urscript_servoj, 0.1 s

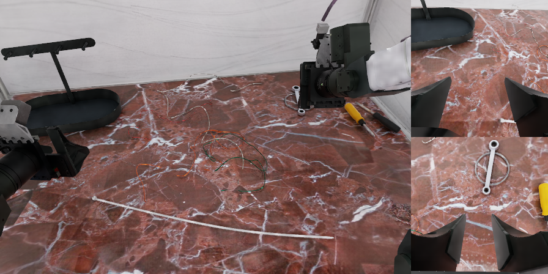R joints 0 96 51 10 0 3, 447 -300 91, 82 0 -57, -2 -100 -4, 43. L joints 5 90 12 68 24 -6, 352 266 94, 93 -32 -15, -30 -94 16, 89. Camera -136 -1 522, 75 -5 -66, -10 -99 -4
servoj([0.0016, 1.6803, 0.8917, 0.1786, 0.0048, 0.0549]) # right
rq_move(133) # right
servoj([0.0823, 1.5628, 0.2052, 1.1902, 0.4160, -0.0978]) # left
rq_move(0) # left

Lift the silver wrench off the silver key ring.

servoj([-0.0094, 1.8488, 1.2221, -0.1736, 0.0424, 0.0937]) # right
rq_move(157) # right
